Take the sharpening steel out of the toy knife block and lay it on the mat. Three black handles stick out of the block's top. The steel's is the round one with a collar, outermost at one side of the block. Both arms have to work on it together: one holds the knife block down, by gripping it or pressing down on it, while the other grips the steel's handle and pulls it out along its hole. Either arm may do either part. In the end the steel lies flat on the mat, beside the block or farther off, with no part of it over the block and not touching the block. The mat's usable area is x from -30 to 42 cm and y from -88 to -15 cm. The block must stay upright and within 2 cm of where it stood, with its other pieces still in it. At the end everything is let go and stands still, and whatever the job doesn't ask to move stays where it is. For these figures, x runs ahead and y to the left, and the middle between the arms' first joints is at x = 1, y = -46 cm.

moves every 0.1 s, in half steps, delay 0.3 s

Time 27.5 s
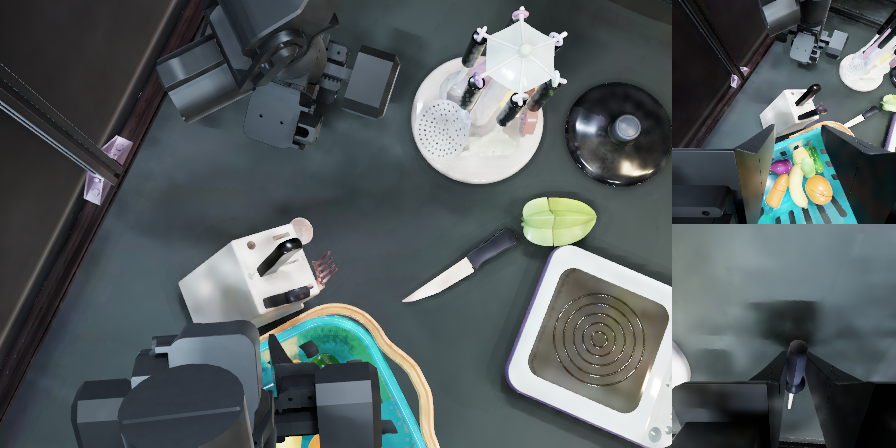C581 R492697320508598518405502531012 L482643250495580560600500507043

R500500500500500500521
hold
hold
hold
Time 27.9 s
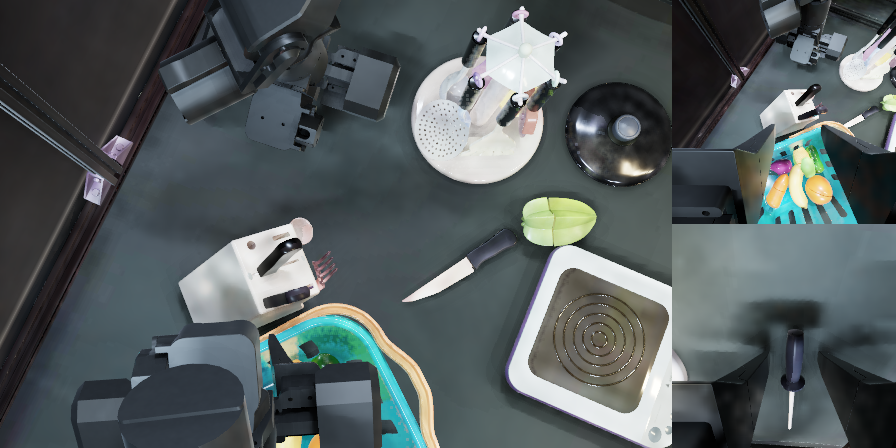C581 R492699320508598518405502531044 L482643250495580560600500507043

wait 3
R500498500
R500478500
R500462500
R500436500
R500420500
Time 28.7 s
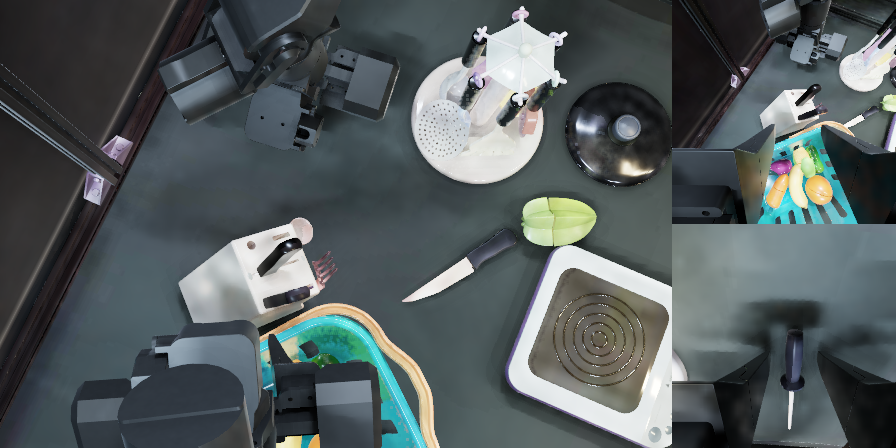C581 R492698320508598518405502531042 L482643250495580560600500507043

R500410500
R500412500
R503448501
R500482500
